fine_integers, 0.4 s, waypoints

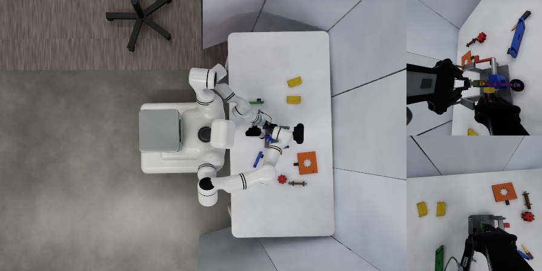R 417 -10 128, 26 -2 -97, -5 -100 1, 16. L 392 32 50, 67 -30 -68, -71 2 -71, 10. Camera -17 -50 2007, 0 3 -100, 100 -2 0
41687,-956,12828,31021,-807,4059,1587,39197,3238,4994,-17042,19667,-10359,1029

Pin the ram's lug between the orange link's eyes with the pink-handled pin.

41683,-953,12819,31104,-845,4100,615,39265,2575,5071,-16713,19794,-10237,48
